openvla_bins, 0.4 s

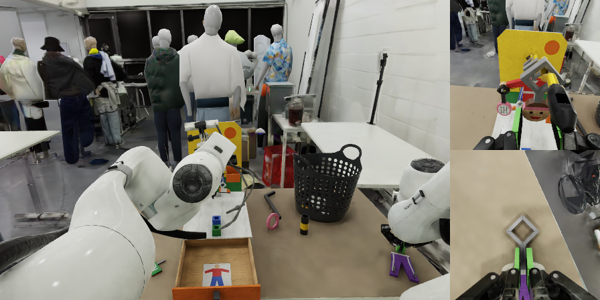R 548 305 862, 17 78 61, 90 12 -41, 9. L -35 30 809, 3 -9 100, 98 -17 -4, 36. Camera 611, -2 -94 -34

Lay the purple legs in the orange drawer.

128 128 128 128 128 128 0 129 130 128 128 127 128 0
